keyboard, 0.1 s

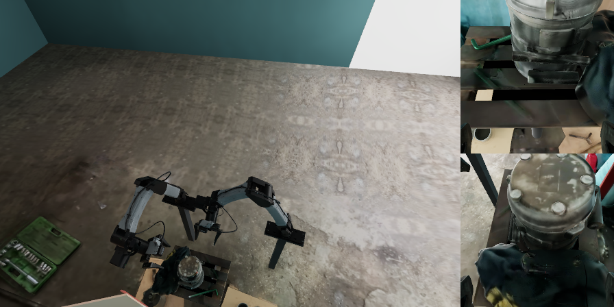R -297 1157 383, 74 66 -13, -18 1 -98, 93. L -122 1229 486, -24 53 -81, -96 -3 27, 94. Camera 1324, 0 76 65, 100 0 0

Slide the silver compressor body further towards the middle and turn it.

L> x1
